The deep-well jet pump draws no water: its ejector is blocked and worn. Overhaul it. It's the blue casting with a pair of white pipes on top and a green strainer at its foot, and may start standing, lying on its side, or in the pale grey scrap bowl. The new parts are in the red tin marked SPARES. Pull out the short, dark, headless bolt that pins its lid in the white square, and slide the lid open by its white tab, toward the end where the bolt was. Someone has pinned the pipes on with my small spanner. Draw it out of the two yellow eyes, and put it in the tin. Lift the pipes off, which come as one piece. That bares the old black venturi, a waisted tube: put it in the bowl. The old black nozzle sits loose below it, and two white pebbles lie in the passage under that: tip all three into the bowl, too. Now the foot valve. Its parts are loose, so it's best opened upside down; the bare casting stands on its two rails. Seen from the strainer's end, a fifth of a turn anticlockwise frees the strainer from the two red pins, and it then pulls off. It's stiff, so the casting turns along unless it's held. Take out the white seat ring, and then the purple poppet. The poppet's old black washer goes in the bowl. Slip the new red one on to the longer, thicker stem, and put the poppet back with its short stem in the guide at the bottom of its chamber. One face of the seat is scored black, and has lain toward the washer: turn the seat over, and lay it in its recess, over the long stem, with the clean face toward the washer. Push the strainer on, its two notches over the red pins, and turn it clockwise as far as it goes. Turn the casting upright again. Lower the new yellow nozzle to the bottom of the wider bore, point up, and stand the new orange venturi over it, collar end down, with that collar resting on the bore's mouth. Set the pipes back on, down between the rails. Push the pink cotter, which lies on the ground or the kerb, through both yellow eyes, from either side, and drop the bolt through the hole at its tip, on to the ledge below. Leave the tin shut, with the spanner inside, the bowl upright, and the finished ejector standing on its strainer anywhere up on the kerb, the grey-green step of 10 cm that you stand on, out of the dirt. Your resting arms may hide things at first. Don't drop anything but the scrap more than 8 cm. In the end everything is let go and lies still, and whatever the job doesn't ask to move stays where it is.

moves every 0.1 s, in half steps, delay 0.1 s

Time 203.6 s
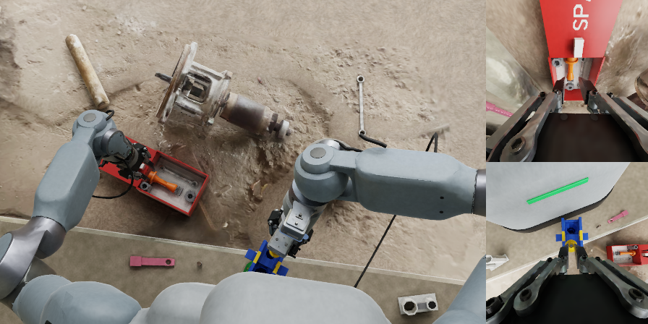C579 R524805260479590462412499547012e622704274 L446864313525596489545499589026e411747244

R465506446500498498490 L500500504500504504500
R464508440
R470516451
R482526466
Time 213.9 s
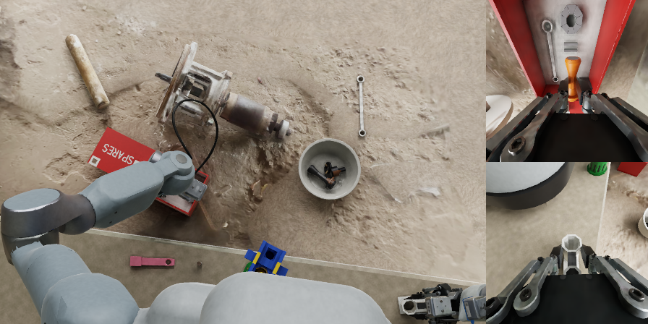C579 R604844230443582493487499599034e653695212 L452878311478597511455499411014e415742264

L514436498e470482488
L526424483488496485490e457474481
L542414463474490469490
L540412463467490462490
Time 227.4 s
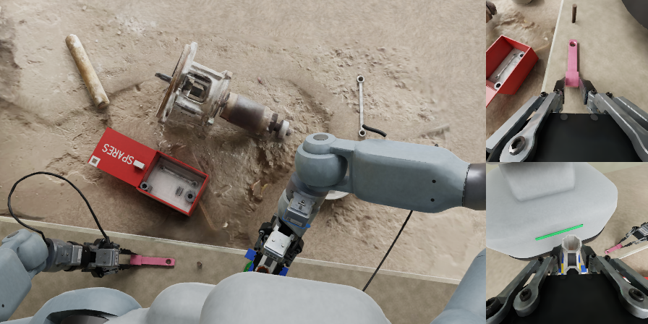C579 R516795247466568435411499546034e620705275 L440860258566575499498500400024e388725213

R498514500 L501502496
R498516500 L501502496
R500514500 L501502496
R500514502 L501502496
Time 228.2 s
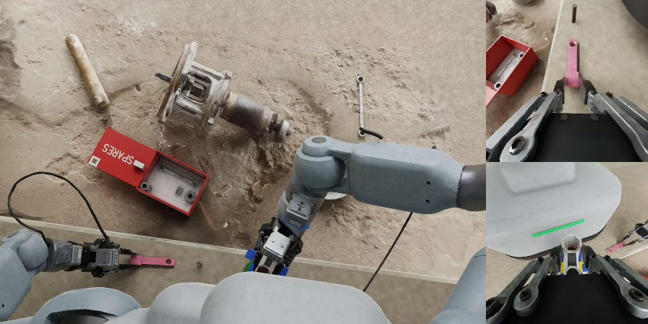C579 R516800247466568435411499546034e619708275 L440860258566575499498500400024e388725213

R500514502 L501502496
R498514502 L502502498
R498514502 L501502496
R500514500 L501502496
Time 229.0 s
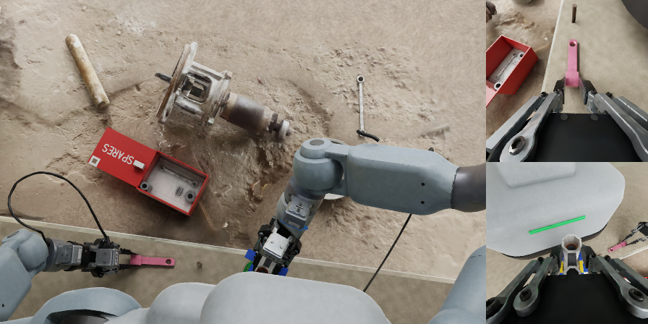C579 R516804246466567435411499545034e618710275 L440860258566575499498500400024e388725214

R500500500 L501502496
R500500500500500500490 L501502496
L501500496
L501502496
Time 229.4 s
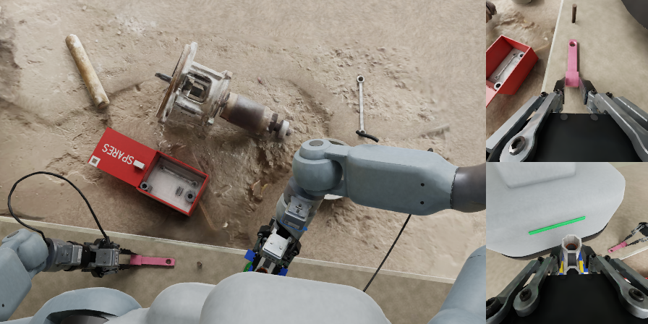C579 R516804246466567435411498545034e617710275 L440860258566575499498500400024e388725213

L502502498
hold
L502470498
L502438498
L527410525502508500490
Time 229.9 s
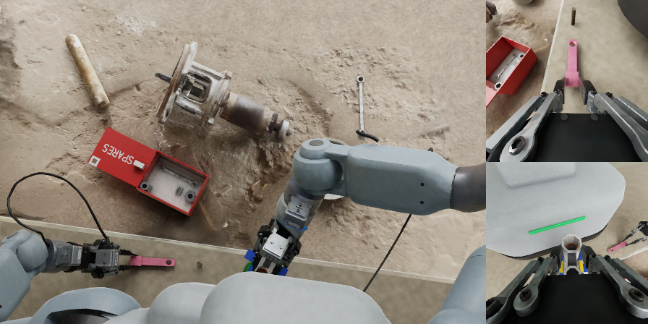C579 R516804246466567434411498545034e617710275 L440856257566575498499499400024e387722214

L557402551502514498490
L577396571503518496490
L575400573501518496490
L578400575501518496490
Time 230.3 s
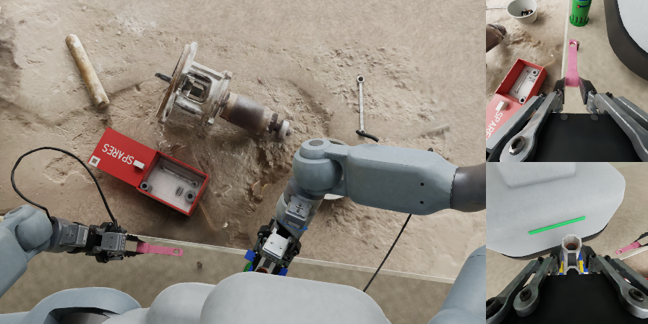C579 R516804246466567434411498545034e617710275 L449839266565575492490498401024e381711219

L576400577504518498490
L588408564504522498490
L603416550503526496490
L622452505503530494490
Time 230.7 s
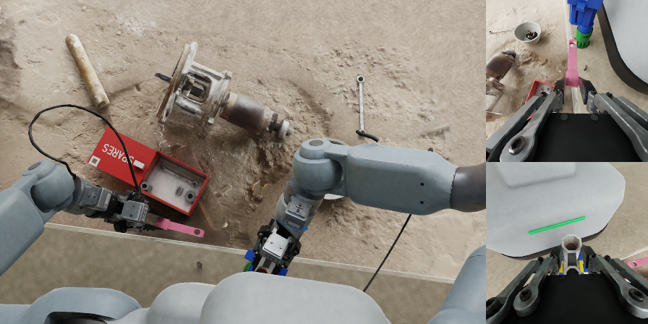C579 R516804246466567434411498545034e617710275 L464821278564575483476498403024e381712226

L625484471503534494490
L611502450499530494490
L590504461500524496490e542564511
L546502480500512500490
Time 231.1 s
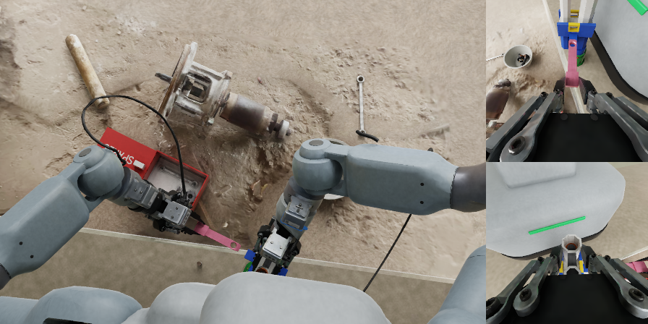C579 R516804246466567434411498545034e617710275 L486819272561573470456499410024e388725230

L519496494
hold
hold
hold
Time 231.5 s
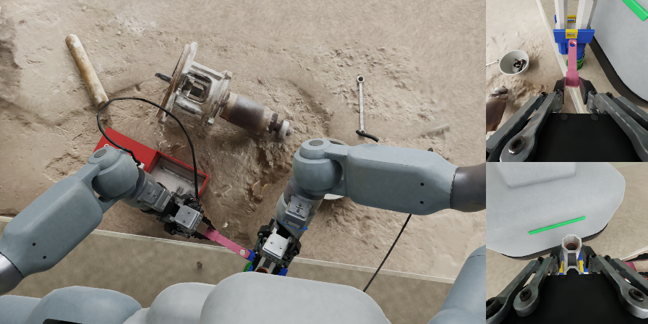C579 R516804246466567434411498545034e617710275 L490819270560573468453499412024e391729231

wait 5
L506500499500498498490
L512498499500496496490
L512498497
L513498494
L515498494
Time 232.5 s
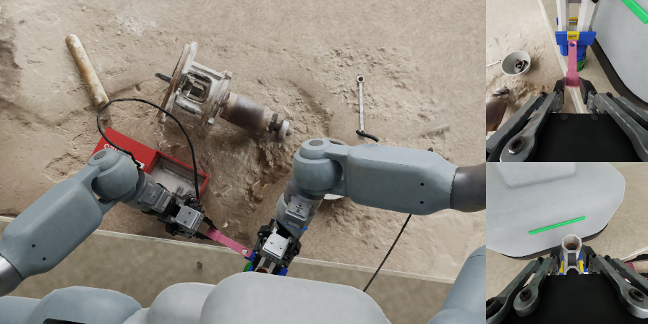C579 R516804246466567434411498545034e617710275 L491819270561572469455500411024e391729230

L515500492
L515500490
L515500490
L515500490
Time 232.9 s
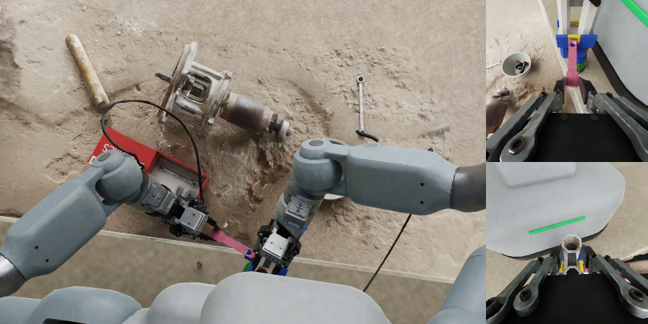C579 R516804246466567434411498545034e617710275 L493818270562573469455500411024e391730230

L517500490
L519498490
L517498492
L517498494
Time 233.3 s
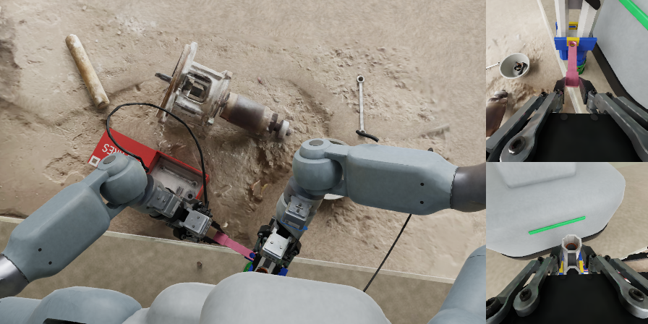C579 R516804246466567434411498545034e617710275 L496819268561573469455500411024e392731229

L519498494
L517498494
L517496494
L517496494
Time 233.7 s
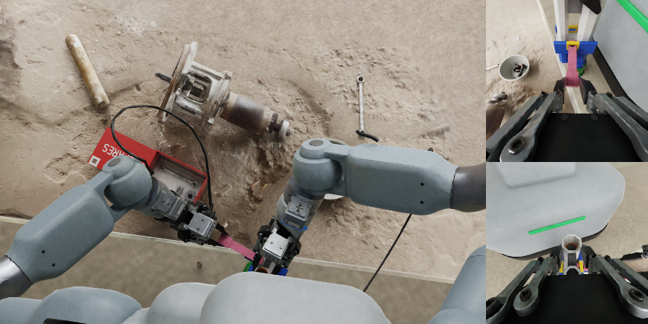C579 R516804246466567434411498545034e617710275 L498819267561573469455500411024e393732229

L517498494
L519498494502502500490
L519498492
L517496494
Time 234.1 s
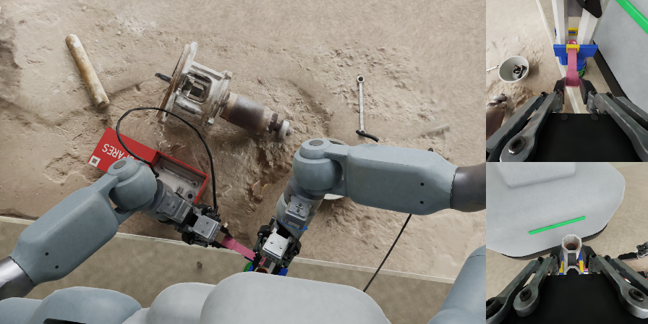C579 R516804246466567434411498545034e617710275 L501819265561573469454500411024e394733229

L515498494
L517498494
L517498494
L517498494
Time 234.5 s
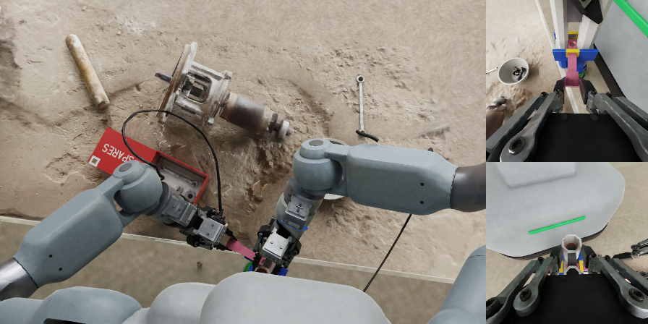C579 R516804246466567434411498545034e617710275 L503819264561573469454500411024e394734229

L517498494
L517498494
L515498494
L517498494
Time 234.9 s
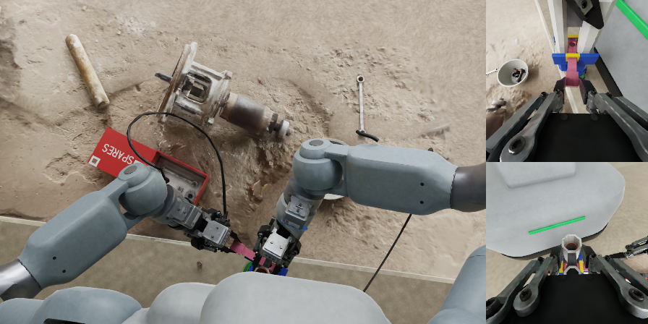C579 R516804246466567434411498545034e617710275 L505819263561573469454500411024e395736229

L515498494
L517496494
L519496492
L519496494
